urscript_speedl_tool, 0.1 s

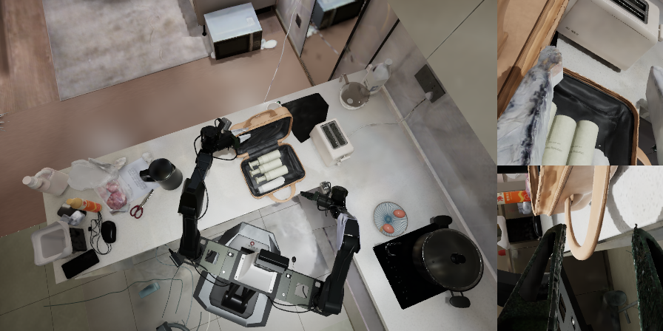R 281 1354 242, -87 30 38, 27 95 -13, 32. L -18 1066 465, 84 26 47, 54 -47 -70, 47. Camera 1426, 0 96 28, 100 0 0

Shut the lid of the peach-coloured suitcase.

speedl(in_tool([0.000, 0.000, 0.000, 0.00, 0.00, 0.00]), a=5) # right
rq_move(174) # right
speedl(in_tool([0.032, -0.098, -0.004, -0.05, 0.33, 0.65]), a=5) # left
rq_move(139) # left
